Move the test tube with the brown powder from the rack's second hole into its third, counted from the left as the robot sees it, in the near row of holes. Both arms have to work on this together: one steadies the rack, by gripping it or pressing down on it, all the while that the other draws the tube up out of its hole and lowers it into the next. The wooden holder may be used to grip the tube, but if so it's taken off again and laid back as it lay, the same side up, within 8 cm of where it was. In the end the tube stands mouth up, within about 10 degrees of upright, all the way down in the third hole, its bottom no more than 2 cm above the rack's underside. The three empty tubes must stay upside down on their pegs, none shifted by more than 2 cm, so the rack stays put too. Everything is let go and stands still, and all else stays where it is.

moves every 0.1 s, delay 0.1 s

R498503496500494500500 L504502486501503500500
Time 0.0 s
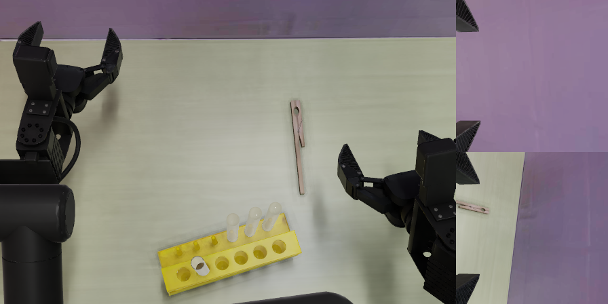C575 R557710311483557580598503519108e596695191 L443712360509528596599502490108e438707215

R497506491500488500500 L507503473502506499500
R501511488499487498495 L507509465501507499495e476494462
R501512487499487497495 L506509464500506499495e472491462
R500511488499487498494e534465491 L507509464500507500494
R500511488499486498500e531466494 L509508464501507499500
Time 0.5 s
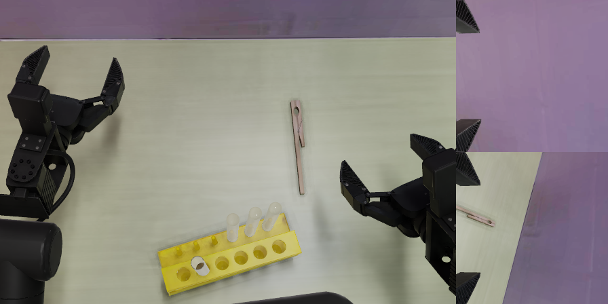C575 R554712307466557575592503540105e608684186 L447713347520524595598500479105e430704202

R501512488499486498495 L507509464501507499495
R501512488499487498500 L508509464501507499500e485486465
R500511488499487499495 L507508464501506499495e484484467
R499510488499486499500 L508509464500507500500
R500511489499487498500 L509509464500507499495
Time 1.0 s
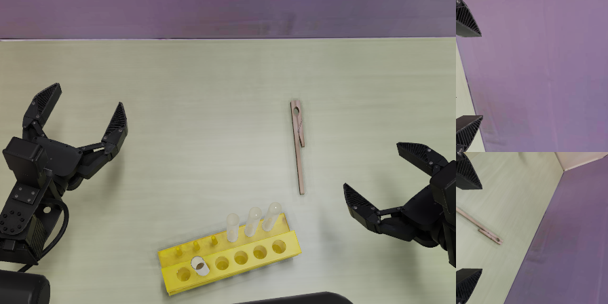C575 R553716302448557563578502562098e619671184 L451715330532520593595499467099e424698186

R500511490499487498500 L508507464501507499500
R499510489500486499495 L509508464501507499495
R499509490500486499495 L508508464501507499500
R499510489499487499494 L508509464500507499495
R499509490500487498500 L507511464500506499500
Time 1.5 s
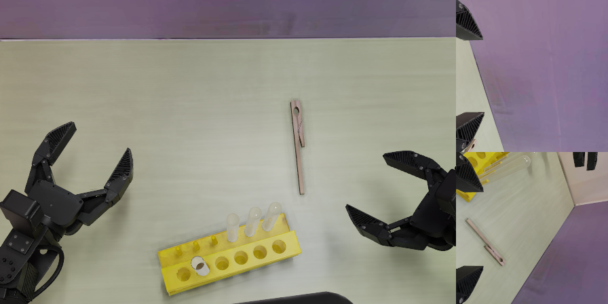C575 R551721296434558548560501580093e625663188 L456716313545516588589499455093e422691173

R498510490500487499495 L508509465500506499495
R497510490499486499500 L509510465500507500500
R498510490499486499495 L509509465501507500500
R497509491500486499500 L508509464500506499500
R497510491500486499500 L509509464500506499495
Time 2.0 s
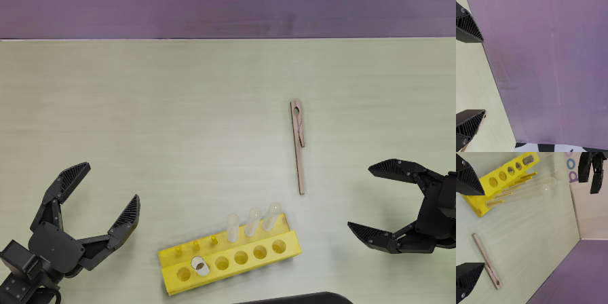C575 R549725290425559530537501593087e629659195 L461719297555512582583499444088e422684164

R497509491500486499500 L510509465501507499495
R497508492500487499495 L510509465500507499494
R496508492500486499495 L511509465500507499500
R496509492501486499494 L512508465501507499495
R496509493501486499500 L512509465500507499500
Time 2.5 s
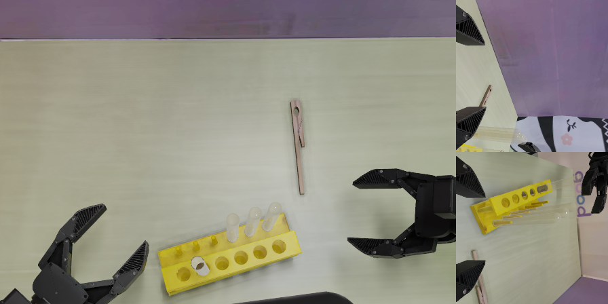C575 R547729285421560510512500599082e633657205 L466721280566508575575499434082e422678158

R495509493500486499495 L513508465500507499495
R495508494500486499500 L513508466501507499500
R497504498501492499500 L508506479500504499500
R497502500501494500500 L508506483499503499500
R496504497500492500500 L510504481500504499500
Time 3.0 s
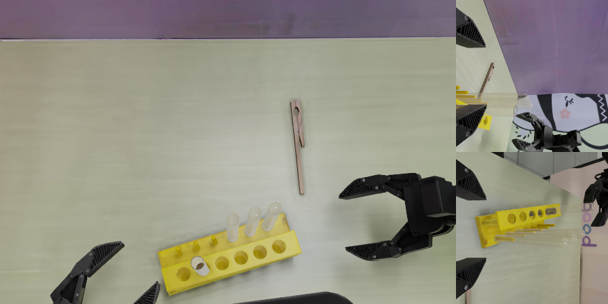C575 R545733281421561493491500600077e632659215 L471723266573506568568500427077e422675155

R496504499500492500500 L510505480500504499500
R496502501501495500500 L507503486
R497502501501496500495 L508503491500502500495
R497502499500496500495 L510503493500503500495
R497502500500496500500 L509502494
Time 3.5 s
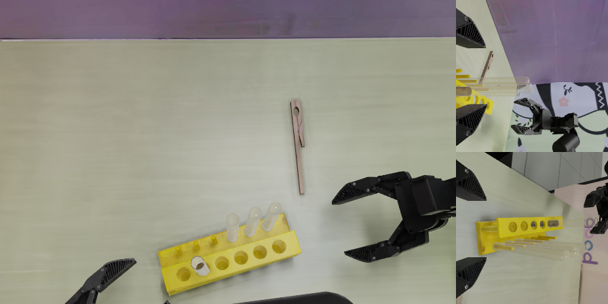C575 R543735280423562484480501598075e630664217 L476725260577505564564500423075e423674154

R497502500501496500500 L507501497500502499500
R497502501501497500500 L507501498
R497502500500497500500 L507500498501502500500
R498501500500497500500 L507499499
R498501500 L505500500502502500500
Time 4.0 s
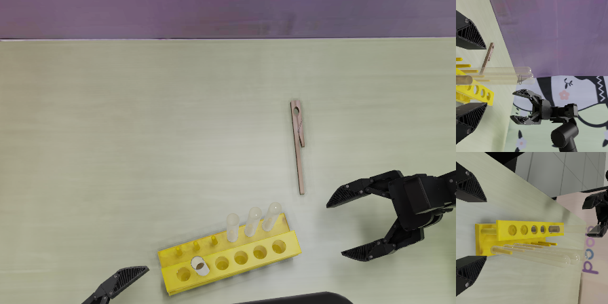C575 R542736279425562479473501596073e629668219 L479726257579505561562499421073e423675154

L502499502
L500499503
L500499502
L500499502
L500499502
hold
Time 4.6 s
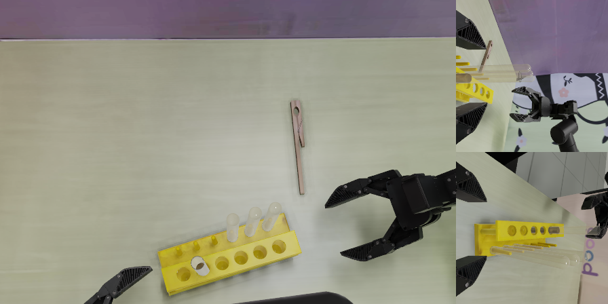C575 R542736279425562478472500596073e628669220 L480726257579504561561500420073e424676155

hold
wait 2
R489509497500500500494 L511503506500500500494
R480517494500500500494 L519506511500500500494
R479516493499500501493 L518505513500499499488
R483512495500500501488 L514502513500499499488
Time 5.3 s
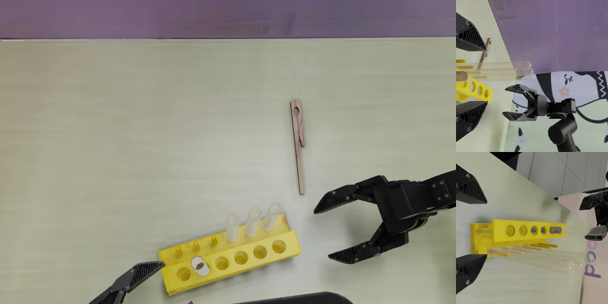C575 R537740278425562478472500596068e626672219 L485727260580503560560500420068e426678156

R487510497500500500489 L513501512499499500488
R489508496499500500492 L512500511500499500488
R491507497 L510499509501500500488e496505506
R493506498 L507500507500500500488e493504506
R495504499 L505501504500500500489
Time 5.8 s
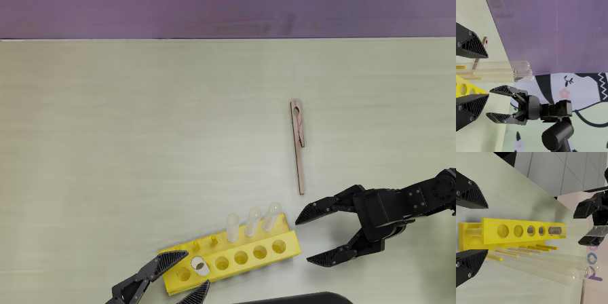C575 R531745276425562478472500596057e622677219 L491728265579503561561500420049e428682159

R496504499 L505499504500500500493
R495504499 L505500505
R495505498 L505499506
R495504499 L505499506
R497503499 L504499505
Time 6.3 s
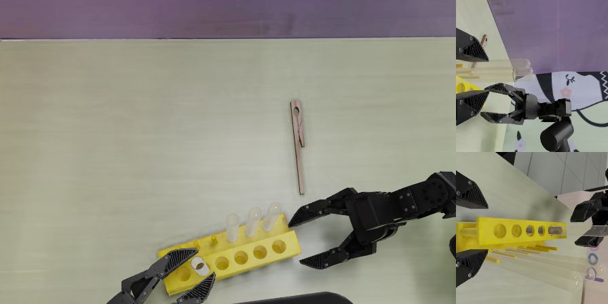C575 R528747276425562478472500596056e621679219 L494728266580504560560500420041e427683160

R499501500500500500494 L502499503500499500494e495500503
R500501500500500500494 L500499502500499500494e494499502
R500500500500500500488 L500499500500500500488
R500500500500500500488 L500499501500500500488
R500500500500500500488 L500499501500500500488
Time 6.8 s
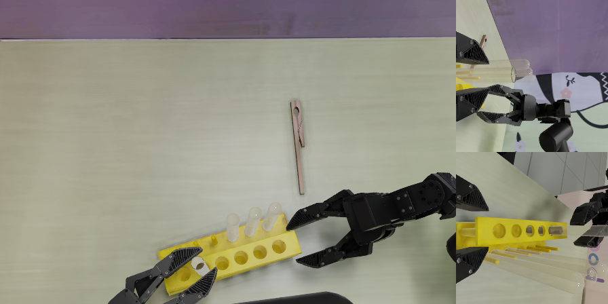C575 R528747275425562478472500596047e620680219 L494728267580504560561500420032e426683161

R500500500500500500488 L500500501500500500488
R500500500500500500488 L500500500500500500488
R500500500500500500488 L500500500500500500488
R500500500500500500494 L500501500500500500490
R500500500500500500494 L500500500500500500494
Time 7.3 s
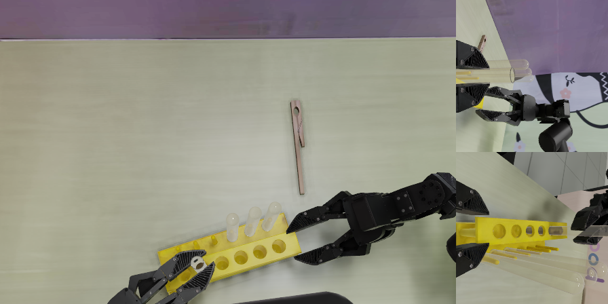C575 R528747275425562478472500596039e620680219 L494728267580504560560500420019e426683161

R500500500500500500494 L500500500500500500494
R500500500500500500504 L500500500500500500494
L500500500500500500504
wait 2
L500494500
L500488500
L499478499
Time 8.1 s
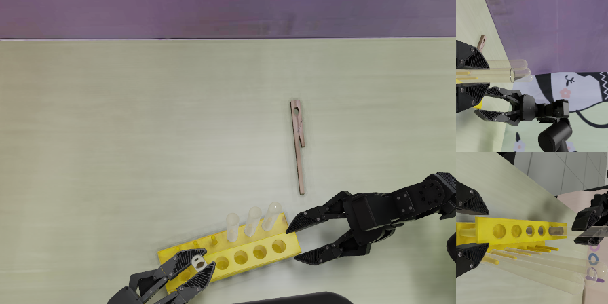C575 R528747276425562478472500596039e620680219 L495726268580503560560500420019e425683160

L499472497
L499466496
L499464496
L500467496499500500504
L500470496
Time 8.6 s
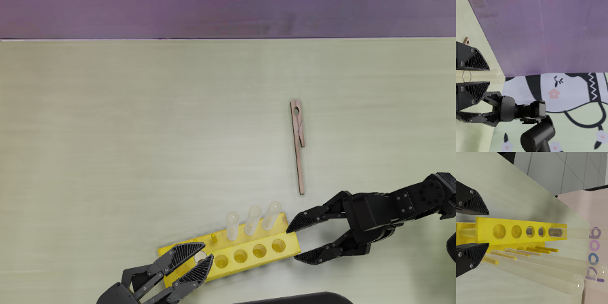C575 R528747276425562478472500596039e620680219 L494710268580503560560501420015e422676156

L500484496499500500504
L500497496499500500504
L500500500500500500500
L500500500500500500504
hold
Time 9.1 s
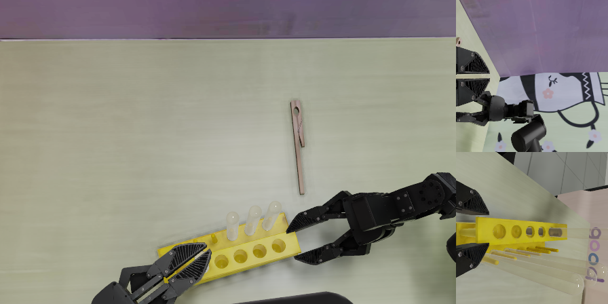C575 R528747276425562478472500596039e620680219 L494704268580502560560501420007e420673154

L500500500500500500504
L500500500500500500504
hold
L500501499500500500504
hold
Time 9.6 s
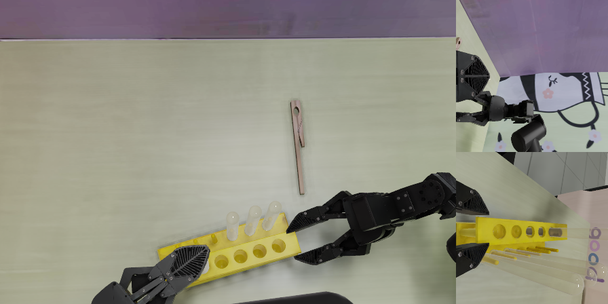C575 R528747276425562478472500596039e620680219 L494704268580502560560501420000e420673154

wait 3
L500500500500500500540
L500500500500500500540
L500500500500500500540
L500500500500500500525
L500500500500500500513
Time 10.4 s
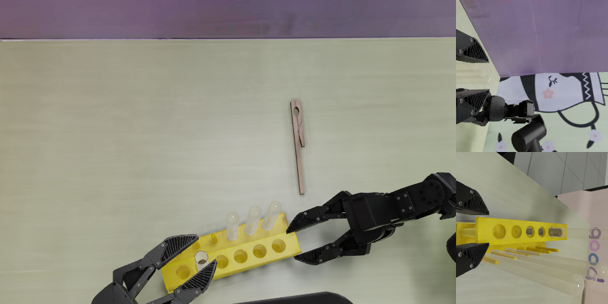C575 R528747276425562478472500596039e620680219 L494704268580502560560501420042e421673154

L500500500500500500506
hold
hold
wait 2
L501513500498500502500
L502527501496500505500
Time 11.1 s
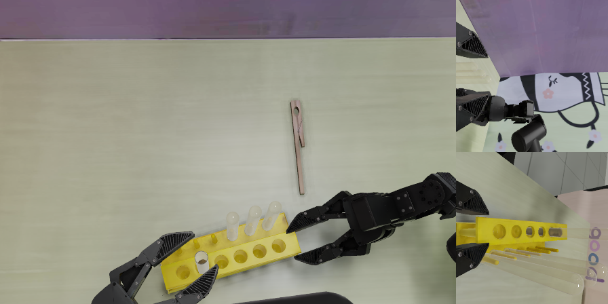C575 R528747276425562478472500596039e620680219 L495705268580503560560501420051e421673154

L502534502496500505500
L501530503498499504500
L500519503
L500514503
L500515503
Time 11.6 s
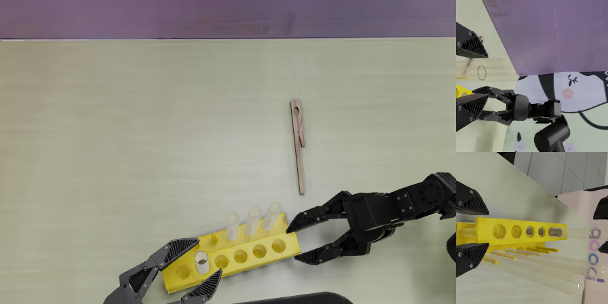C575 R528747276425562478472500596039e620680219 L495718268579511560560501420051e422676156

L500516502
L500512502
L499508502
L500506502
L500506502
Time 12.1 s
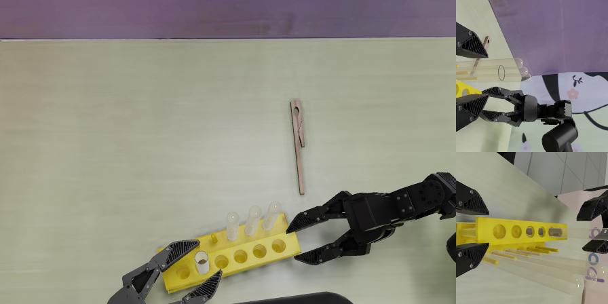C575 R528747276425562478472500596039e620680219 L495725268579511560561501421051e424679158

L500506502
L500506502
L500506502
L500504502
L500501502
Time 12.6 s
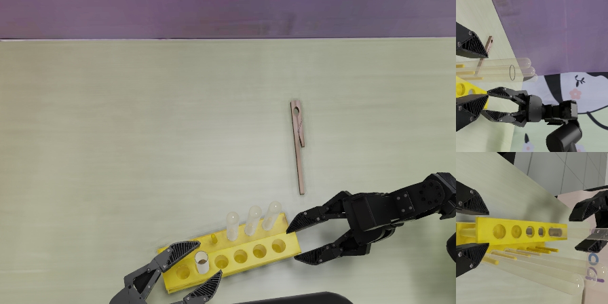C575 R528747276425562478472500596039e620680219 L495728268579511560561501421051e424681159

hold
hold
hold
hold
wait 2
L499500500500500498490
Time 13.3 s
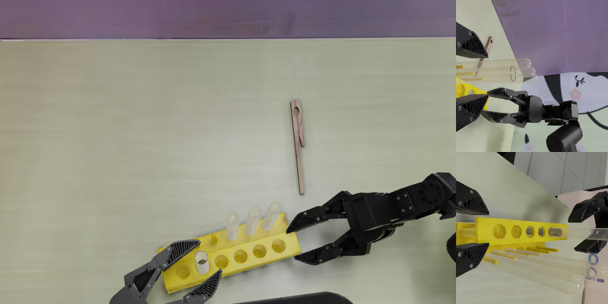C575 R528747276425562478472500596039e620680219 L495728268579511561561502421051e424682160

L498499500500500496490
L499500500500500497481
L500500500500500499481
L500500500500500499481
L499500500500500499481
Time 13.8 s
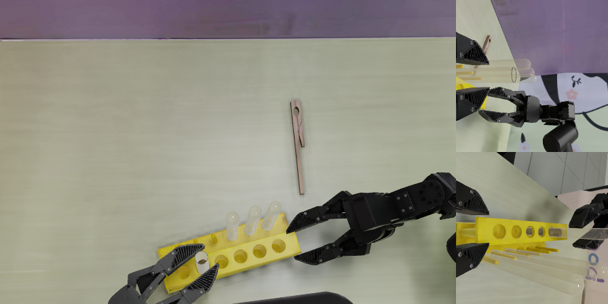C575 R528747276425562478472500596039e620680219 L495728268579508560561500420030e425682160

L499500500500500500482
L500500500500500500485
L500499500500500500487
L500500500500500500492
L500500500500500500492
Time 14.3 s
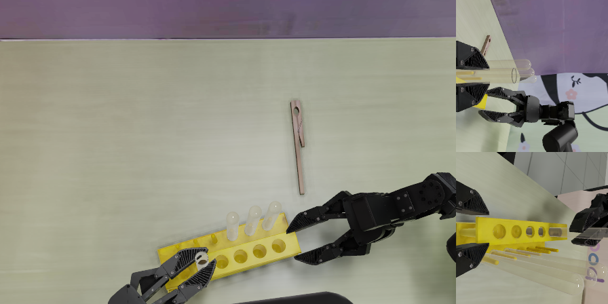C575 R528747276425562478472500596039e620680219 L495728268579508560561499420018e425682160

L500500500500500500492
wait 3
L499496500501500499490
L499493499502500498490
L499492498503500498490
L498493498502500498490
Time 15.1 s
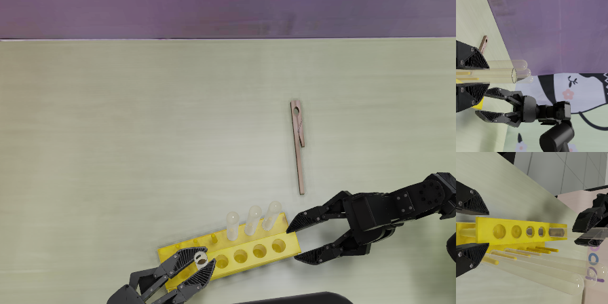C575 R528747276425562478472500596039e620680219 L495726268579506560561500420018e424682160

L499488499
L499482499
L499477498
L499478497
L499478497
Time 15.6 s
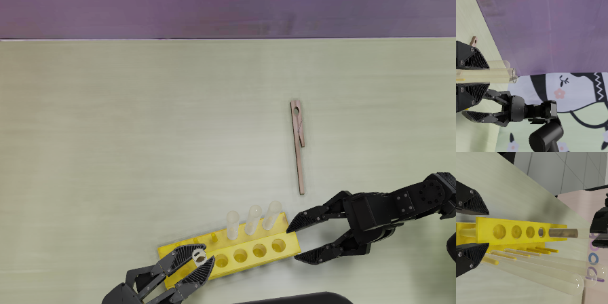C575 R528747276425562478472500596039e620680219 L495718269580503560560501420018e423679159

L499478497
L499479497
L499481497
L500484497
L500487497
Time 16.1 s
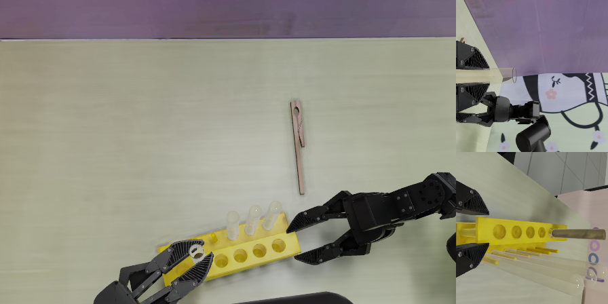C575 R528747276425562478472500596039e620680219 L494707269580503560560501420018e420674156

L500494497
L499500497
L499503497
L500502497
L500502497
L500502498
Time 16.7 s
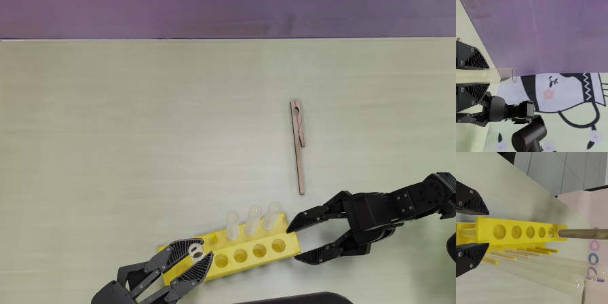C575 R528747276425562478472500596039e620680219 L494704268580503561561501420018e420672155

L500502498
hold
hold
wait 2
L509500503
L519500507
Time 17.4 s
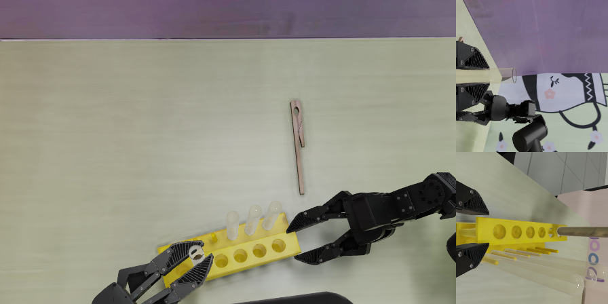C575 R528747276425562478472500596039e620680219 L495705268579504561561500420018e420672154

L521498509
L518497510
L510501507
L503504505
L500507504
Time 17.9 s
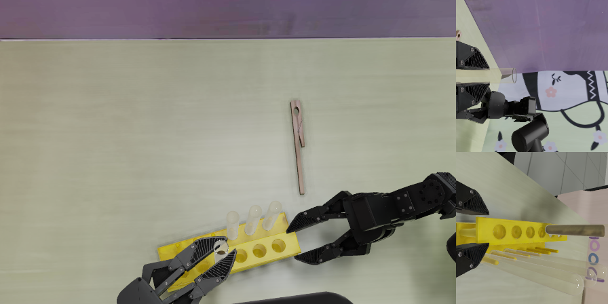C575 R528747276425562478472500596039e620680219 L502706269580504560560499420018e423676156

L500507504
L501508503
L501510503
L501515503
L501518502
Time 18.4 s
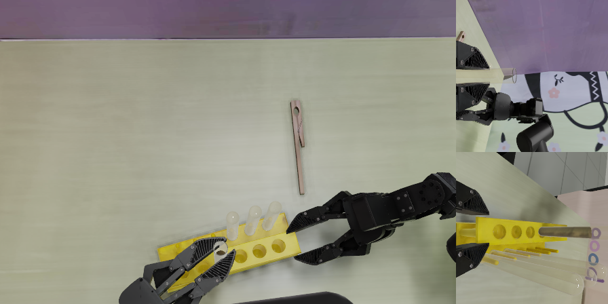C575 R528747275425562478472500596039e620680219 L502711270579504561561500421018e424679157

L501520502
L501521503
L501513503
L501511504
L501511503
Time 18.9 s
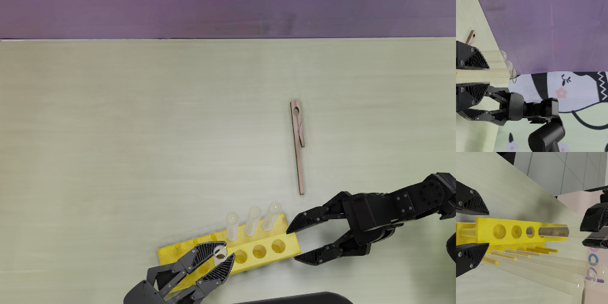C575 R528747275425562478472500596039e620680219 L502720270579505561561499421018e426682160

L501512503
L501507504
L501506504
L502505504
L502505503
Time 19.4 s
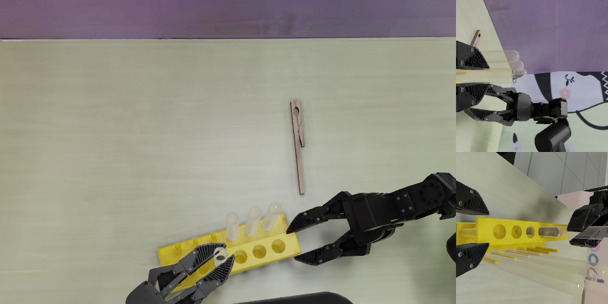C575 R528747275425562478472500596039e620680219 L502726270579505561561499421018e427684161

L501505503e497506508
L501506504e496506509
L501504504
L501501503
L501500502
